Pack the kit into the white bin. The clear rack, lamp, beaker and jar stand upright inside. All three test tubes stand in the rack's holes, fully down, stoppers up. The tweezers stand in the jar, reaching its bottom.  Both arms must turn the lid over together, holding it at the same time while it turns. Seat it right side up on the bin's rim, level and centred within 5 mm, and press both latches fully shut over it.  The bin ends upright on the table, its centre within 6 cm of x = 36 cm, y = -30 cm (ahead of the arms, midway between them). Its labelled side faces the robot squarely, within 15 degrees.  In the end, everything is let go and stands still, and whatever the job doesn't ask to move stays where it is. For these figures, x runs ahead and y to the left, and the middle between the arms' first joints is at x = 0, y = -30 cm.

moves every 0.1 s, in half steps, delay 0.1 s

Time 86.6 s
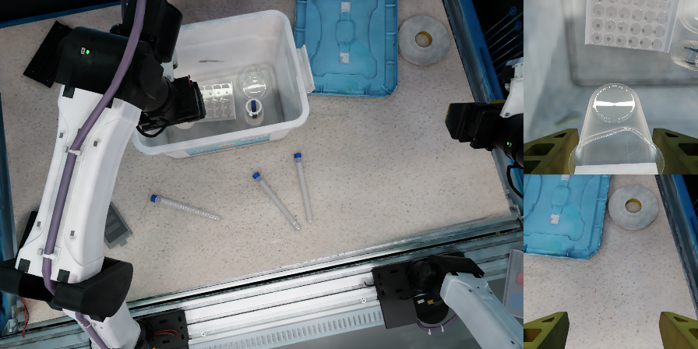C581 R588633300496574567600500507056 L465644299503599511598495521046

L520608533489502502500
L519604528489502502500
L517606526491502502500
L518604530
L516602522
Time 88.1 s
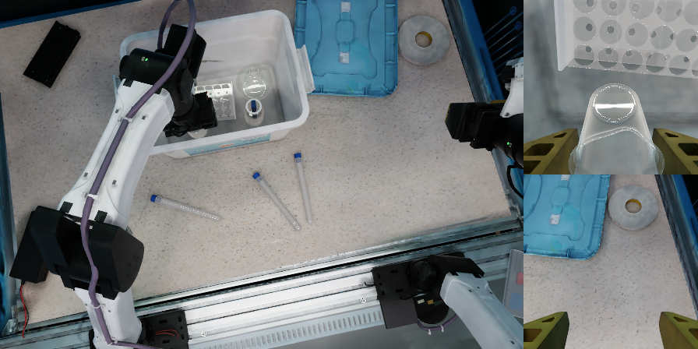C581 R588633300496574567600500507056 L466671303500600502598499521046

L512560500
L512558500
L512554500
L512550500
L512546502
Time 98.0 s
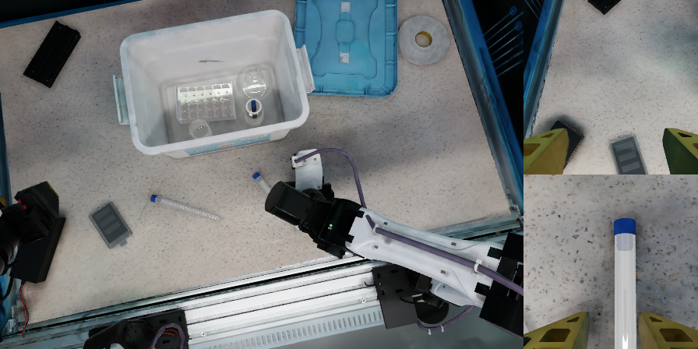C581 R521686274489586550598503517029 L405634264477574563594501533059

R518518491497500495500
R520518492497500495500
R516516493
R511510496
R502504498
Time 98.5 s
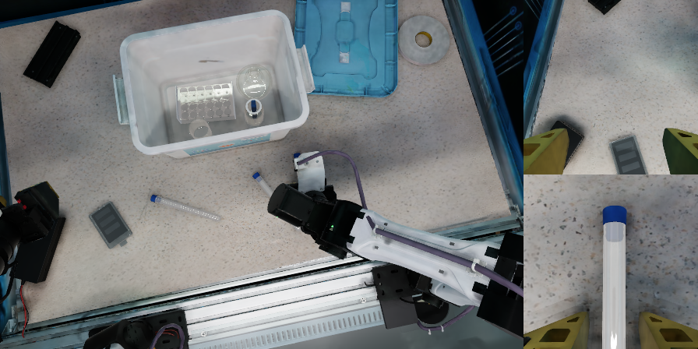C581 R523688273491586550599501517029 L405634264477574563594501533059

hold
hold
R500500500498500500494
R500500500498500500494
R500500498498500498488
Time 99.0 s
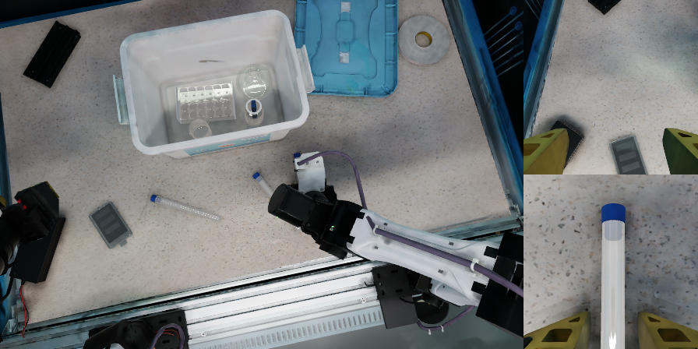C581 R523688273490586549599501517024 L405634264477574563594501533059

R500500498500500498488
R500500500500500498489
R502498502500500500492
R502498500500500500495
R500498500500500500495
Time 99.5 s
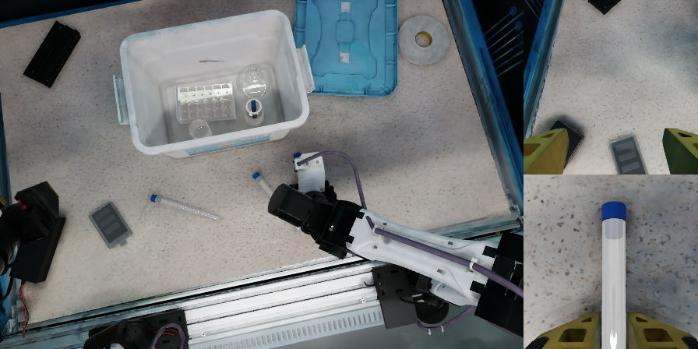C581 R523688273491587549599501517014 L405634264477574563594501533059

R500480500500500500504
R500462500
R512438500502498502500
R525416499503496505500
R548424495504494509500
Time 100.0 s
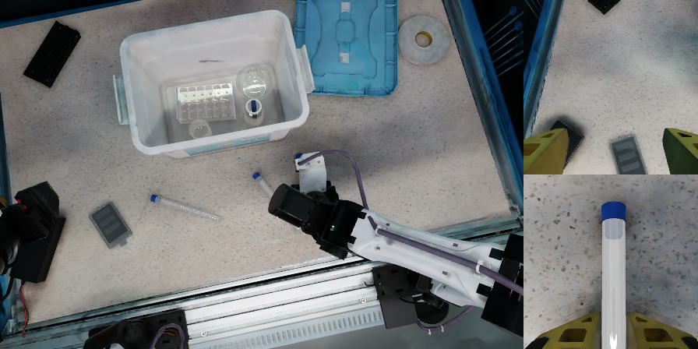C581 R525685273492587549598500518014 L405634264478574563594501533059

R571450492503494507500
R595484485
R603506476495494493500
R597508475495492493500
R590506478495490495500
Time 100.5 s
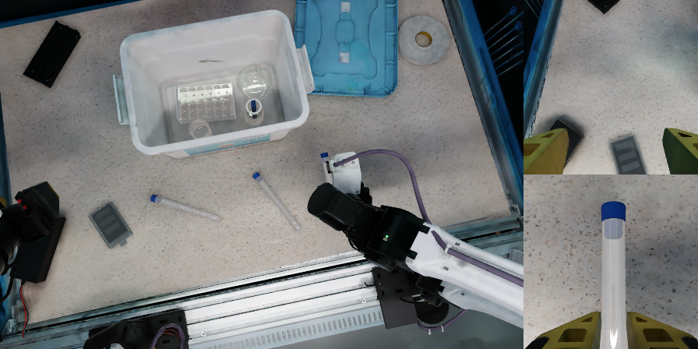C581 R541678270488586549598503519014 L405634264478574563594501533059

R563504482496492497500
R562504484498492498500
R568504485500492500500
R578508489502494498500
R569512492504494499500
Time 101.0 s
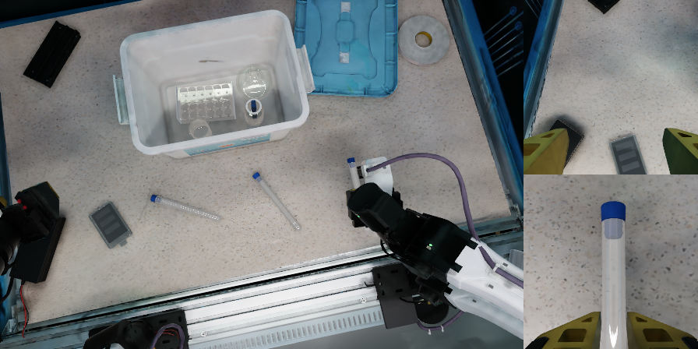C581 R554679269488586549598503519014 L405634264478574563594501533059

R542514492503490496500
R516518499504490501500
R494516509509492506500
R492518509507494507500
R490514510507496507500
